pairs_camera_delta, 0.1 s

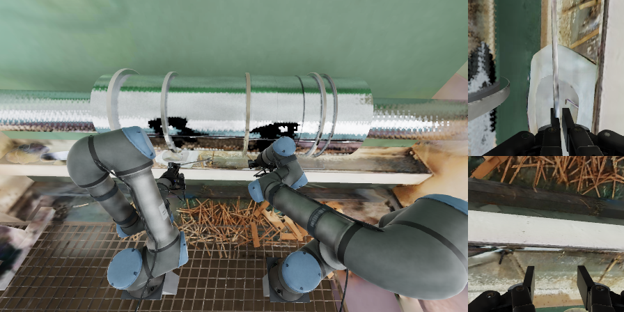R 111 55 955, -25 31 92, -96 3 -28, 43. L -310 54 1025, 11 -47 88, 3 88 47, 6. Camera 942, 2 -64 -77

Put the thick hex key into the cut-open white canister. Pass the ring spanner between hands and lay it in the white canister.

R: grip=+1 | L: position x=-65 y=-4 z=-3 rotation rx=-0.9 ry=-4.5 rz=-5.5 grip=-6
